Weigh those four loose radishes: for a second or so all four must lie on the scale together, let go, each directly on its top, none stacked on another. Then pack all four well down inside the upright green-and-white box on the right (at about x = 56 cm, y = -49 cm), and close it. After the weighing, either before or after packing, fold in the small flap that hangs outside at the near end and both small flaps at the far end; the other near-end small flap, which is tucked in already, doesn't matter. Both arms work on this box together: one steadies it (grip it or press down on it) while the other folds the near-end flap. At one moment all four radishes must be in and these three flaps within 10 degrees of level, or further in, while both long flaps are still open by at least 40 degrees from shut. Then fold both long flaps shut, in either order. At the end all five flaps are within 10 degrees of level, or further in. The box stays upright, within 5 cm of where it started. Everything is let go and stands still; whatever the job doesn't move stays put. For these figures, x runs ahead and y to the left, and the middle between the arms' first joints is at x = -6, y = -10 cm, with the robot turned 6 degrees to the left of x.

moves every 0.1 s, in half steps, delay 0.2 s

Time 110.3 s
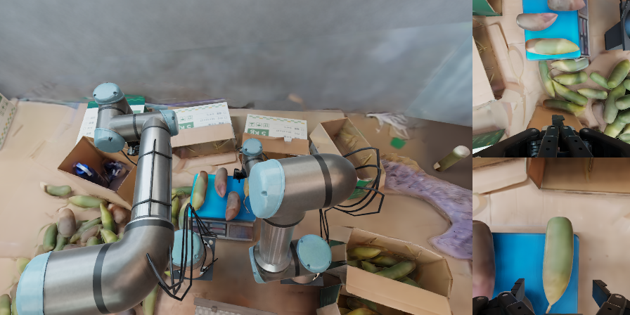C559 R514778376500600500600500493088 L409710376500600500486500401001

hold
R500512500500500500485
R500524500500498502485
R500536502500498502485
R500536502
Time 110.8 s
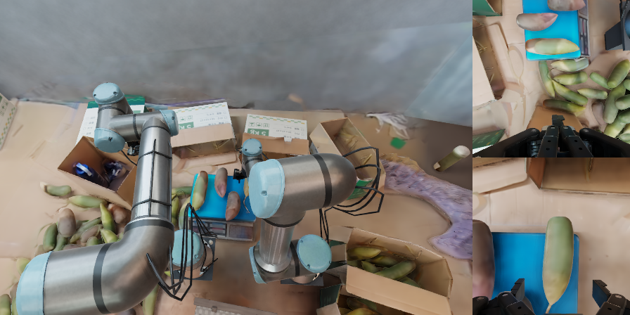C559 R514779376500600500600500493088 L409710376500600500486500401001

R500534502
R500530502
R500528500
R500526500
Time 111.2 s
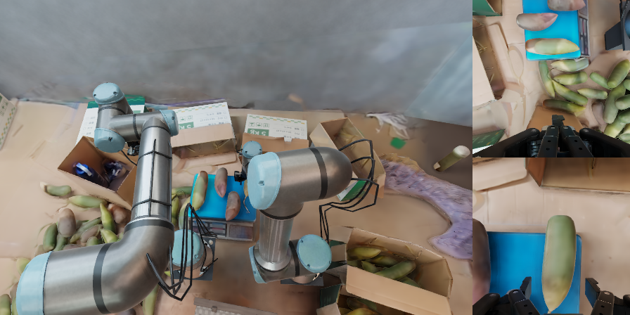C559 R514783376500600500600500494073 L409710376500600500486500401001

R500526500
R500526500
R500526500
R500526502
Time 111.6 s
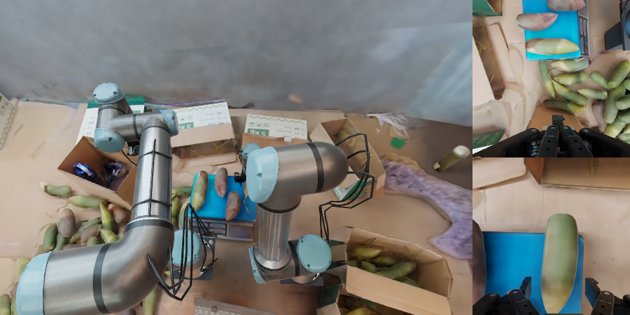C559 R514786376500600500600500494073 L409710376500600500486500401001

R500526502
R500526502
R500526500
R500526500
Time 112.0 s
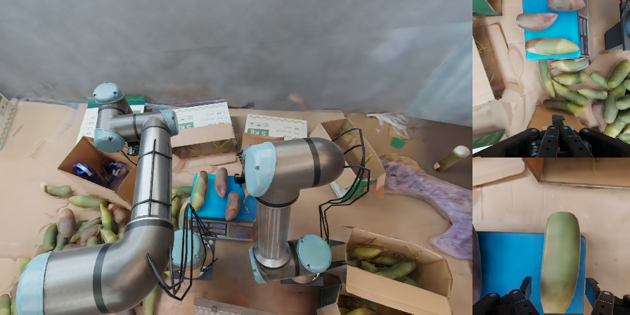C559 R514789376500600500600500494073 L409710376500600500486500401001

R500518500
R500512500
R500506500500500500460
R500502500500500500460
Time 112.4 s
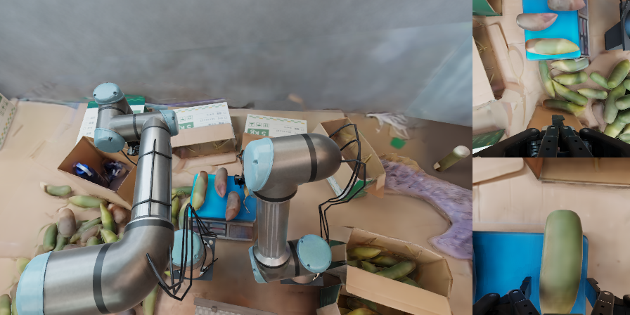C559 R514792376500600500600500494073 L409710376500600500486500401001

R500500502500500500460
hold
R500500502500500500460
R500500502500500500460
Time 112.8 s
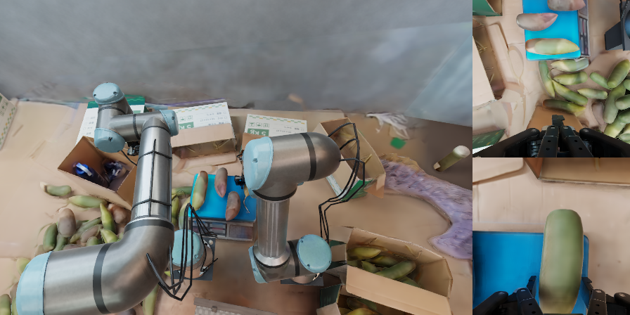C559 R514792376500600500600500494050 L409710376500600500486500401001

R500500502500500500460
R500500502500500500460
hold
hold
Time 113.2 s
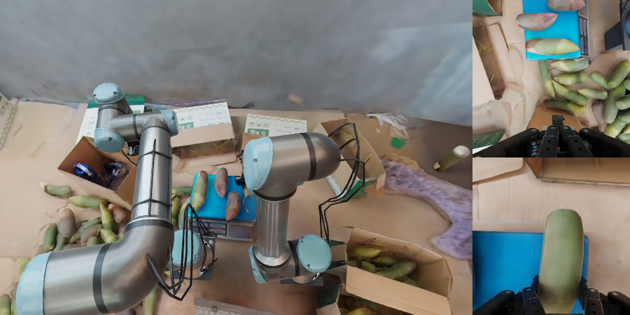C559 R514792376500600500600500494050 L409710376500600500486500401001

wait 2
R500458500
R500416502
R500376502
R500350502
R500338500
R500332500
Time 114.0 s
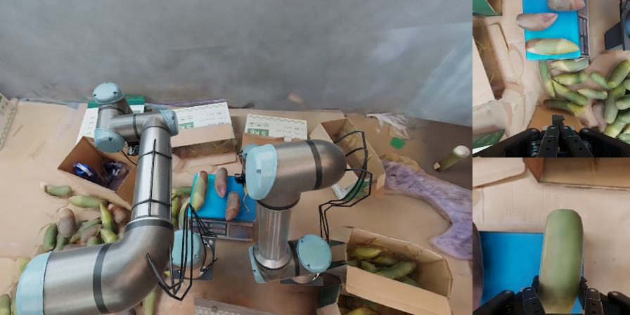C559 R514782376500600500600500494050 L409710376500600500486500401001

R500330500
R500328500
R500368498
R500408498
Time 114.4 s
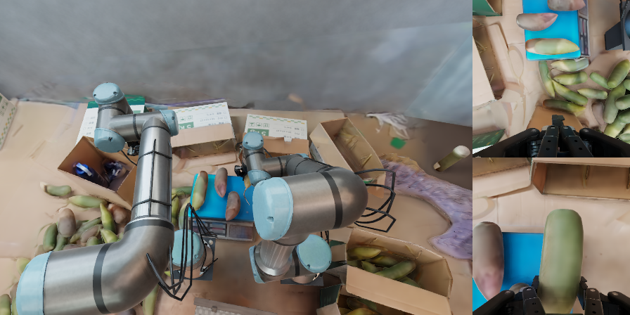C559 R514763376500600500600500494050 L409710376500600500486500401001

R500446498
R500472500
R500486500
R500494500
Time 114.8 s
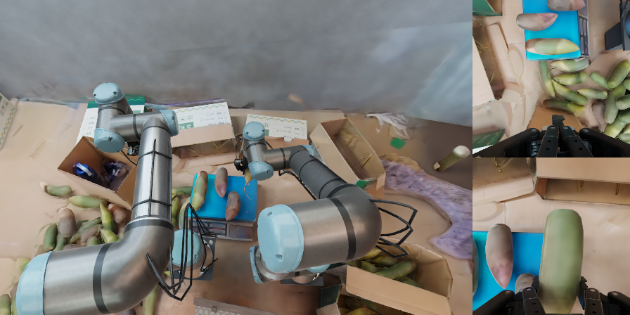C559 R514752376500600500600500494050 L409710376500600500486500401001

hold
hold
hold
R500504500
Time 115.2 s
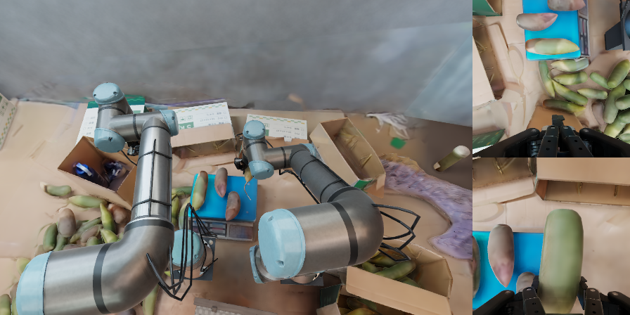C559 R514751376500600500600500494050 L409710376500600500486500401001

R500504500
R500504500
R500504498
hold
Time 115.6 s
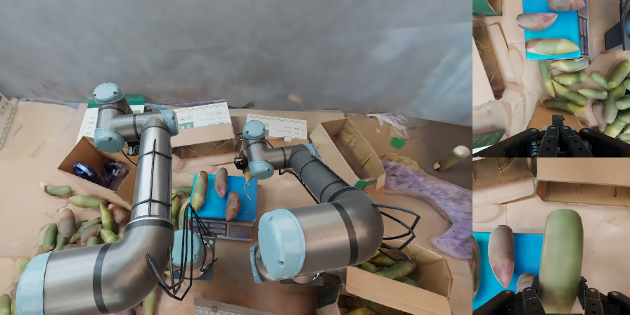C559 R514751376500600501600500494050 L409710376500600500486500401001

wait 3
R502498504500502500490
R509498512500508500490
R520496525500520500490
R535494542500534500490
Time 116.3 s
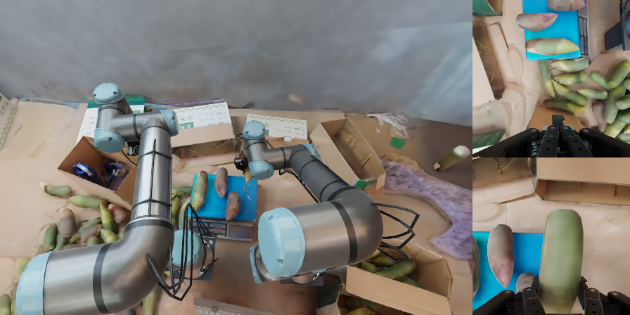C559 R514751376500600500600500494050 L409710376500600500486500401001

R550490559500548500490
R567488574500564500490
R585486587500576500490
R602486598500590500490
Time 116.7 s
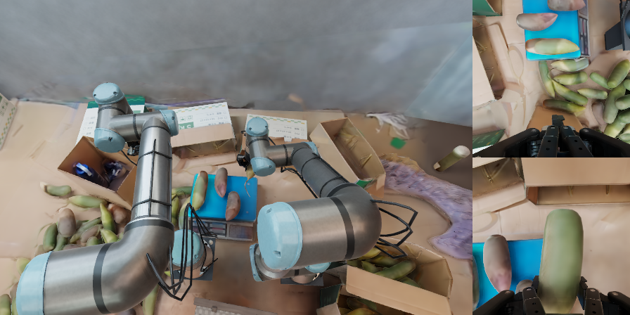C559 R519751381500600500598500479050 L409710376500600500486500401001

R621484607500600500490
R639484612500610500490
R659484615500618500490
R675484614500626500490
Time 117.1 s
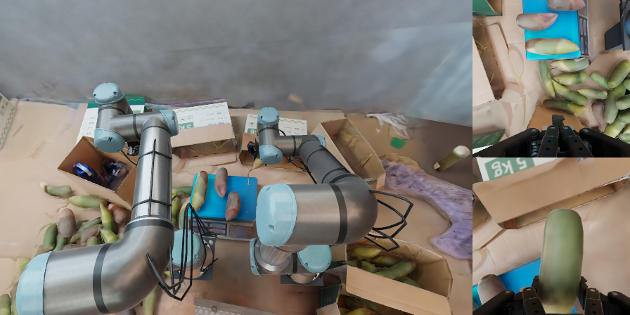C559 R531749393500600500583500444050 L409710376500600500486500401001

R693486609500632500490
R706486602500636500490
R718488591500638500490
R727490581500638500490
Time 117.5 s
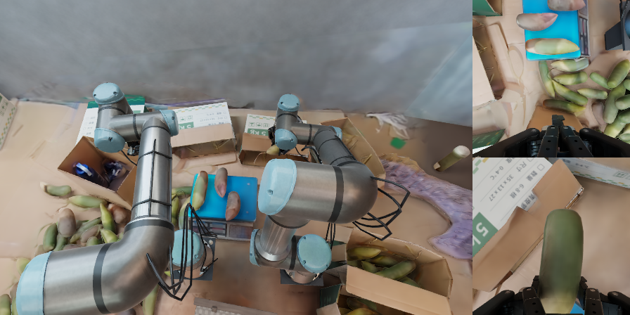C559 R552748407500600499543500410050 L409710376500600500486500401001

R734490568500638500490
R738492554500636500490
R739494540500634498490
R734496526500630498490
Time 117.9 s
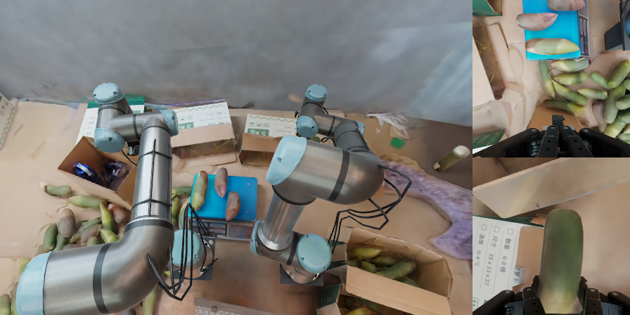C559 R576747415499600499493499400050 L409710376500600500486500401001

R727496514500624498490
R717498503500616498490
R702498494500606500490
R686498487500596500490
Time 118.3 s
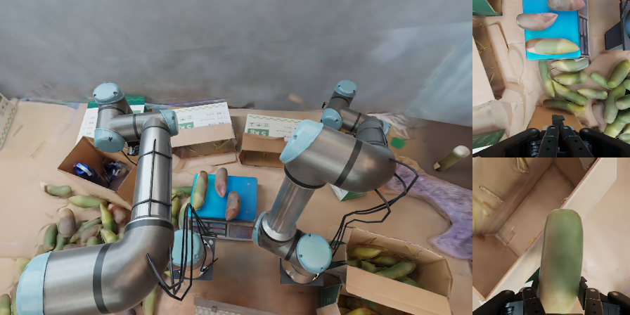C559 R607746419500600499437499422050 L409710376500600500486500401001

R663500482500584500490
R639500482502572500490
R611500483502558500490
R579500487502542500490
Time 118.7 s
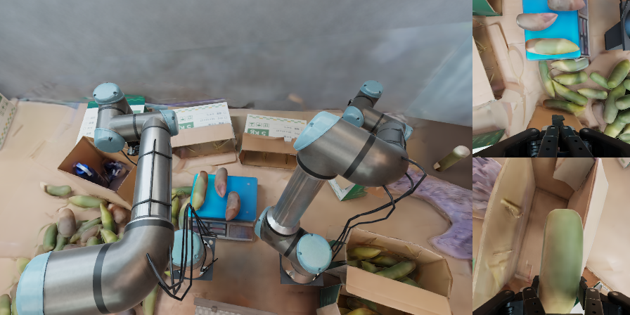C559 R628747418500600499412499452050 L409710376500600500486500401001

R552498491500526500490
R530498496500514500490
R516498497500508500490
R510498499
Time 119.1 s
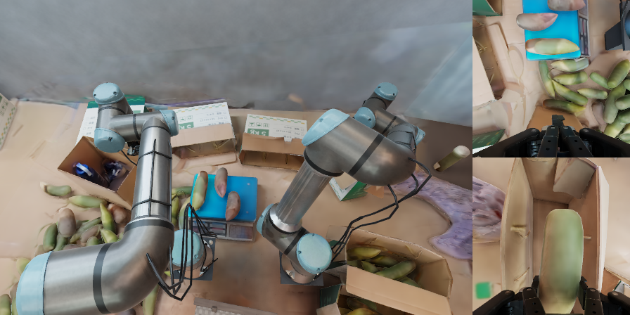C559 R637747416500600500405500467050 L409710376500600500486500401001

R506498500
R504498500
R504498500
hold
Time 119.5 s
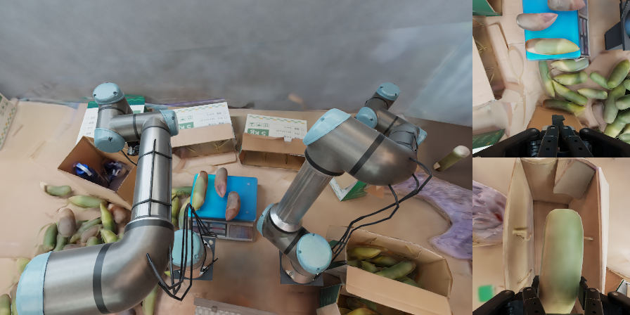C559 R638747416500600500405499469050 L409710376500600500486500401001

hold
hold
hold
hold
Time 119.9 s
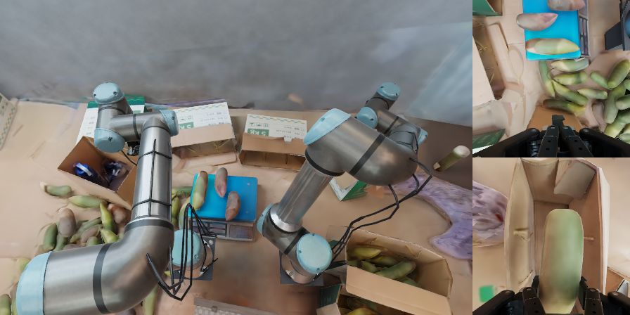C559 R638746416500600500405500469050 L409710376500600500486500401001

R498512500
R498524500
R498536500
R498546498
R498550498
R498550496
R498552496
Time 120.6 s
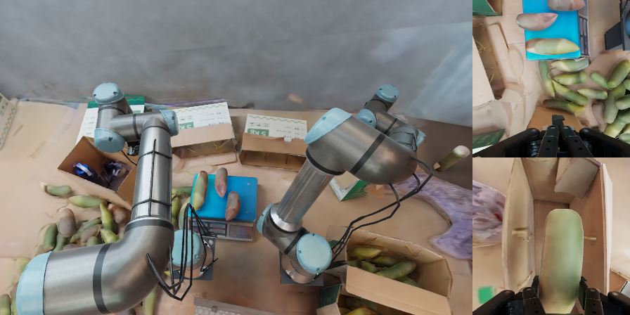C559 R638750416500600500405500469050 L409710376500600500486500401001

R498552496500498500490
R500540496
R500540498
R500540498
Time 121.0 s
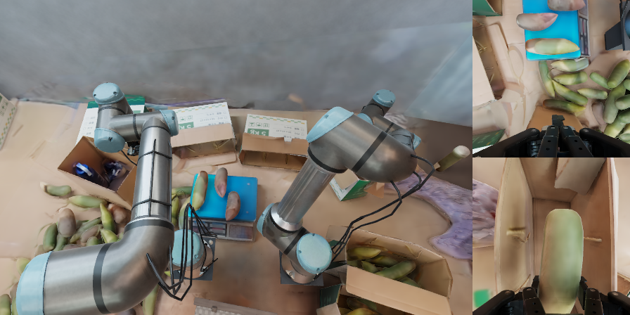C559 R638756416500600500405500469050 L409710376500600500486500401001

R498544498
R498548498
R498550498
R498552498
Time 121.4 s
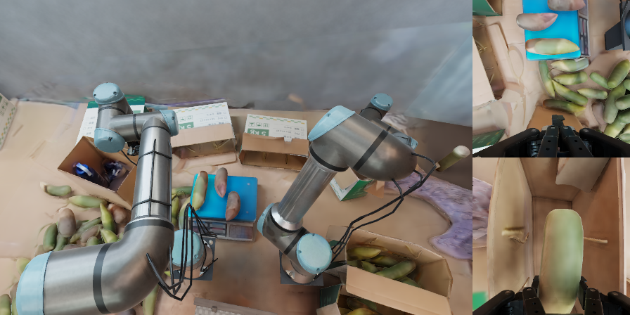C559 R638761416500600500405500468050 L409710376500600500486500401001

R498552498
R498552498
R498540498
R498540498
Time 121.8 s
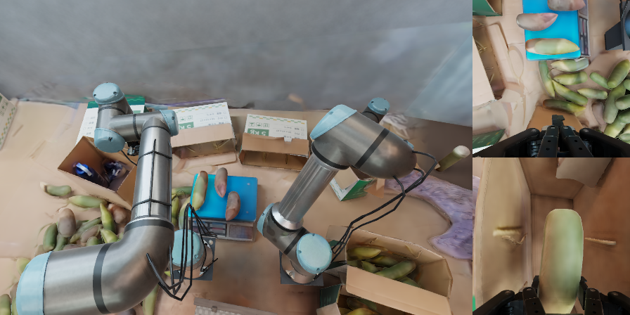C559 R638767416500600500405500468050 L409710376500600500486500401001

R498542498
R498546498
R498550498
R498550498
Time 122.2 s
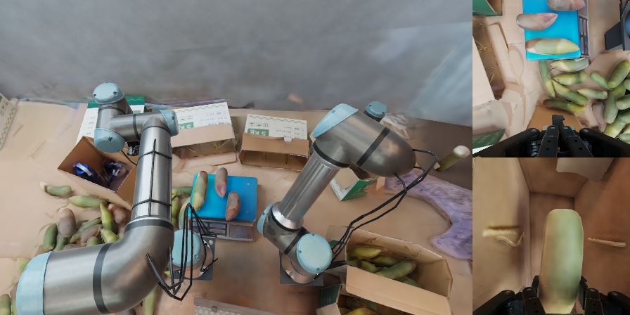C559 R638772416500600500405500468050 L409710376500600500486500401001

R498552498
R498552498
R498552498
R498540498
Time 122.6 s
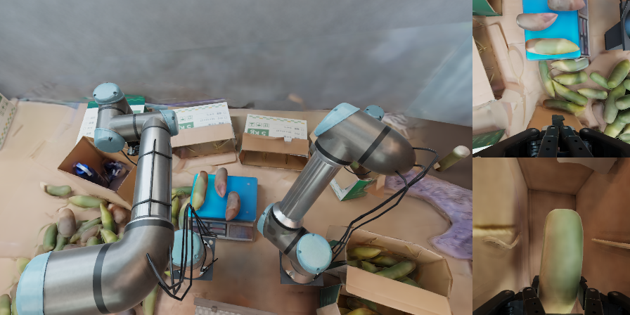C559 R638777416500600500405500468050 L409710376500600500486500401001

R498540498
R498540498
R498544498
R498548498
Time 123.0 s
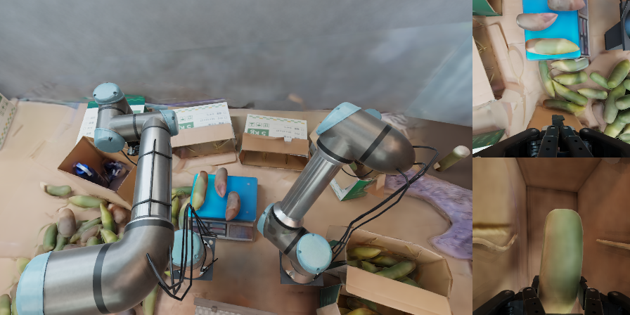C559 R638782416500600500405500468050 L409710376500600500486500401001

R498550498
R498552498
R498552498
R498552498
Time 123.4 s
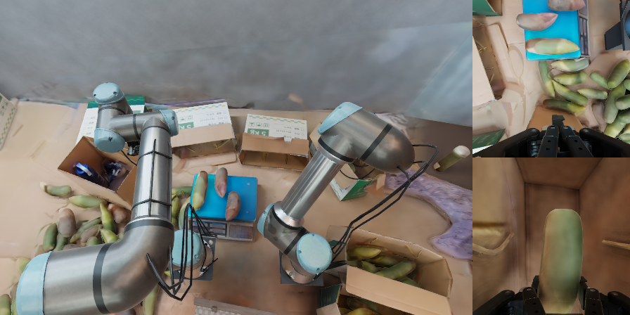C559 R638788416500600500405500468050 L409710376500600500486500401001

R498540498
R498540498
R498540498
R498544498
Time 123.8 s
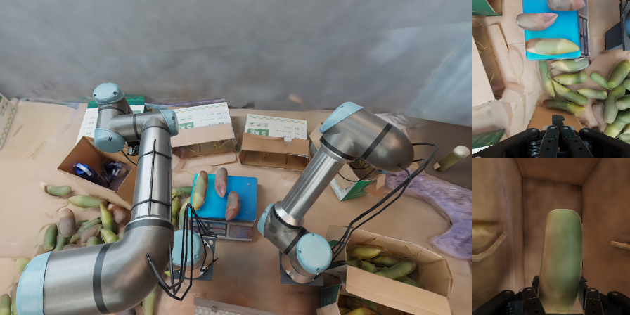C559 R638793416500600500405500468050 L409710376500600500486500401001

R498548498
R498550498
R498552498
R498552498
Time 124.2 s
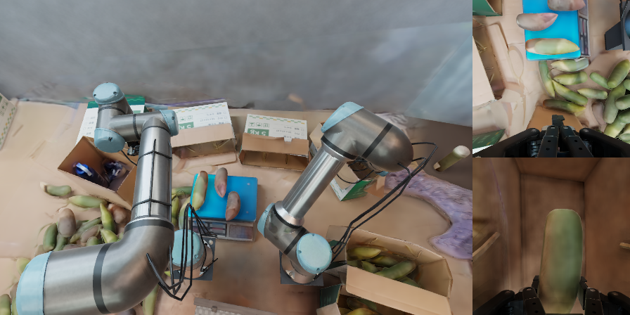C559 R638798416500600500405500468050 L409710376500600500486500401001

R498552500
R500540500
R500538500
R500538500
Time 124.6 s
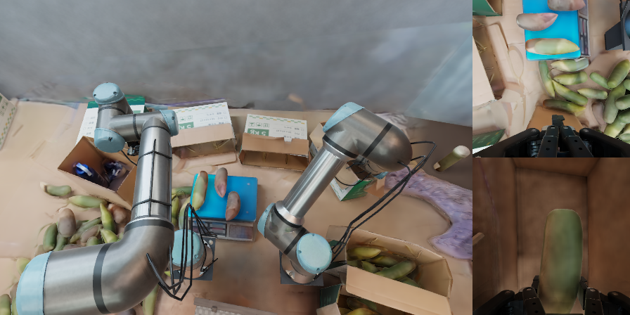C559 R638805416500600500405500468050 L409710376500600500486500401001

R500542500
R500540500
R500538500
R500526500500500500514
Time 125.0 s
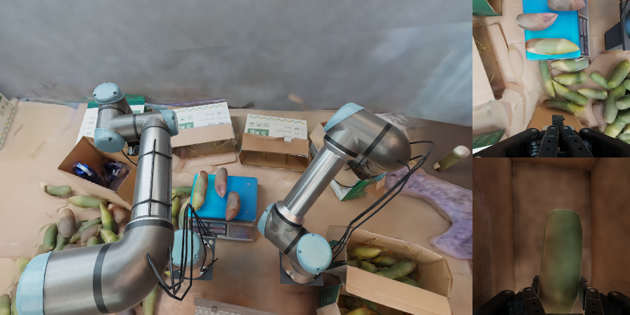C559 R638809416500600500405500468050 L409710376500600500486500401001

R500518500500500500509
R500510500500500500509
R500506500500500500509
R500502500500500500508
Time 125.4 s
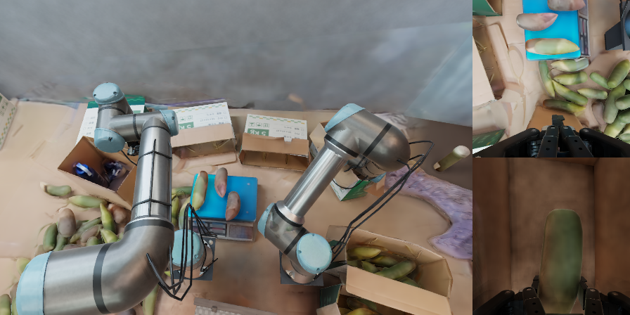C559 R638812416500600500405500468051 L409710376500600500486500401001

hold
hold
hold
hold
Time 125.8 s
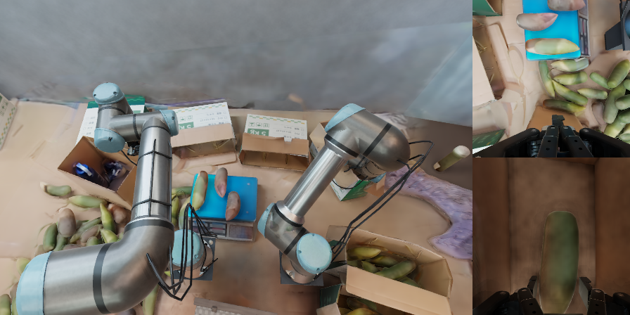C559 R638812416500600500405500468059 L409710376500600500486500401001

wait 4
R500454500
R500408500
R500362500
R500332500
R498318500
R498358498
R498354498
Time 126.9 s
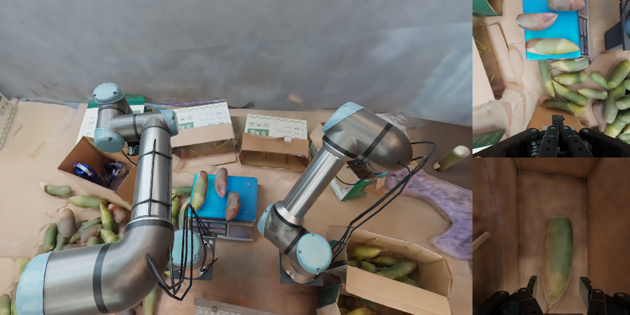C559 R638799416500600500405500468059 L409710376500600500486500401001

R500348500
R500332500
R500318500
R500358500
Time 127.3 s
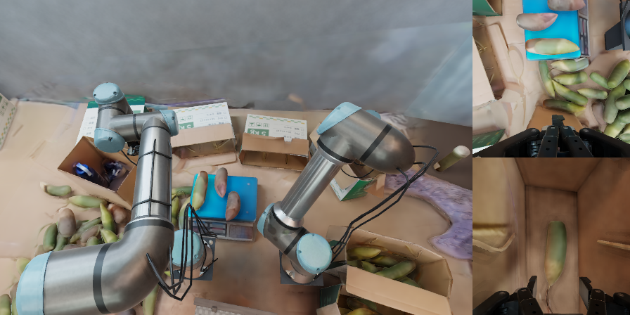C559 R638778416499600500405499468059 L409710376500600500486500401001

R500354500
R500348500500500498529
R500332500500500498529
R500364500500500498529
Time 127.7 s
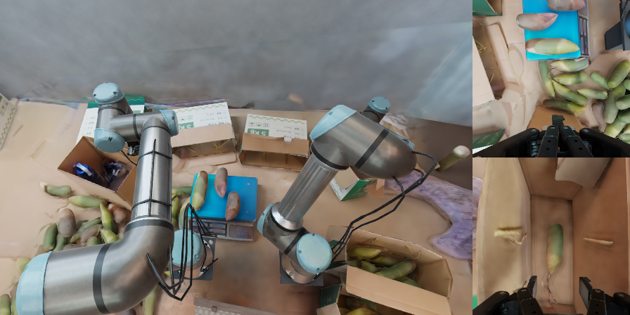C559 R638760416499600500405499468059 L409710376500600500486500401001

R498404500500500500529
R498442500500500500517
R498470500
R498484500
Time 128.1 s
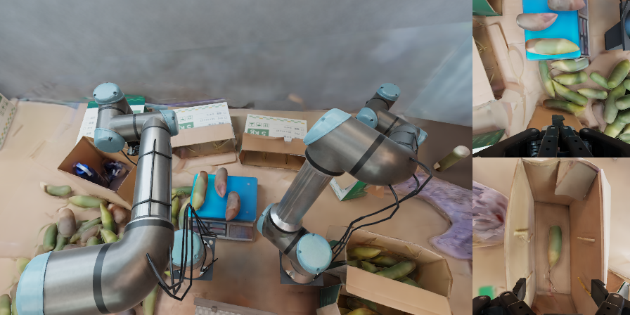C559 R638745416500600500405500469088 L409710376500600500486500401001

R498490500
R498494500
hold
hold
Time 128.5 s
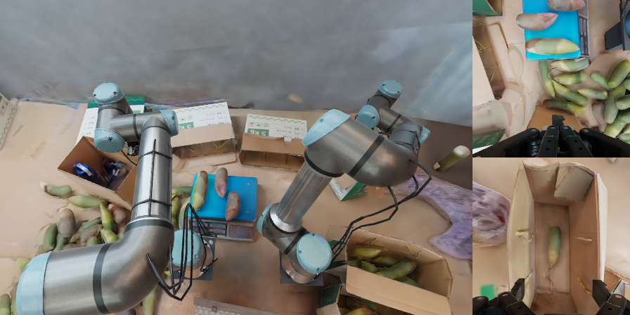C559 R638743415500600500405500469088 L409710376500600500486500401001

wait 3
R494504502500496500500
R470508508500488500500
R437516516500472500500
R391524525500456500500
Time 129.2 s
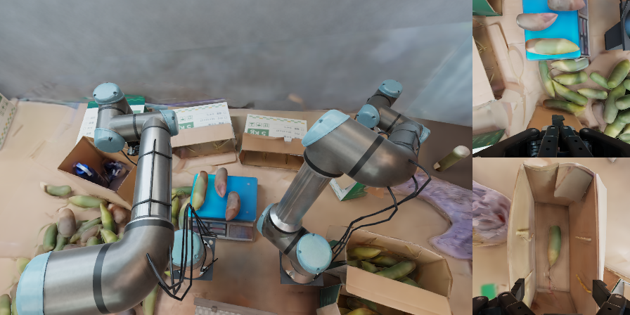C559 R638743416500600500405500468088 L409710376500600500486500401001

R345532529500436500500
R301540530500418500500
R261548524500402500500
R226556510500386500500
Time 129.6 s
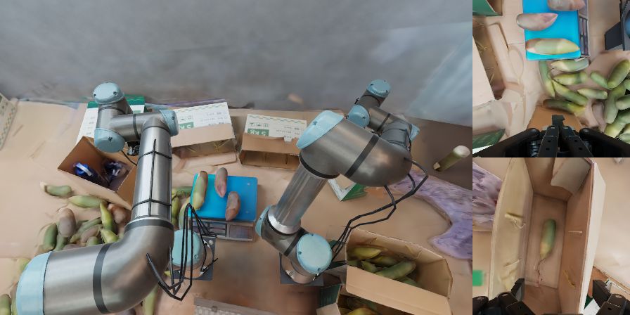C559 R624746419500600500414500449088 L409710376500600500486500401001

R282544501500410500500
R263548484500400500500
R245552463500390500500
R296542466500412500500
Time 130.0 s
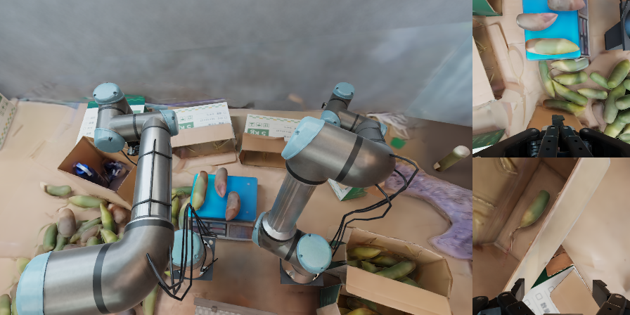C559 R594752421500600500442500418088 L409710376500600500486500401001

R268548444500396500500
R251552417500386500500
R299542428500406500500
R280548401500392500500
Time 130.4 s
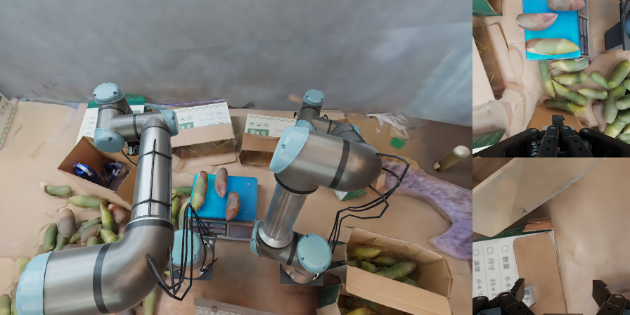C559 R566757416500600500481500402088 L409710376500600500486500401001

R274550373500384500500
R321540392498406500500
R312544367498394500500
R314546345500388500500
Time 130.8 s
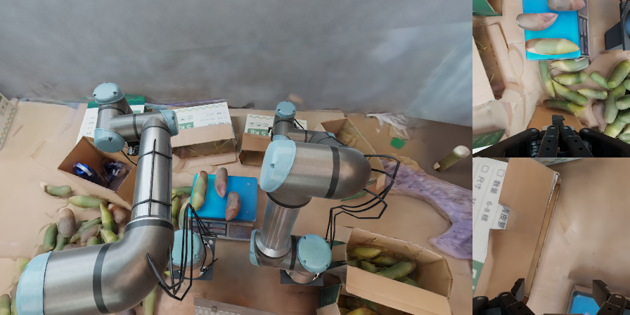C559 R539763404500600500526500403088 L409710376500600500486500401001

R311548319500376500500
R355538350500402500500
R366538342500400500500
R382536337500402500500
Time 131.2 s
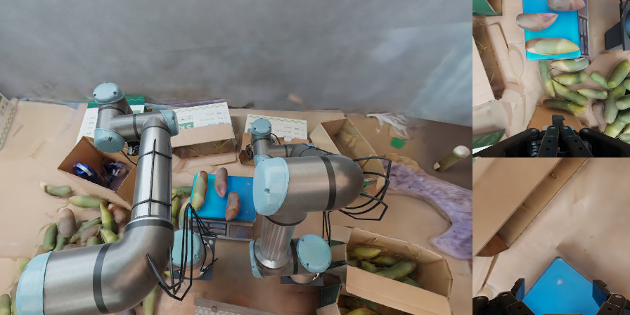C559 R517768386500600500567500425088 L409710376500600500486500401001

R392536330500400500500
R406534329500404500500
R423530344500414500500
R444524369500428500500
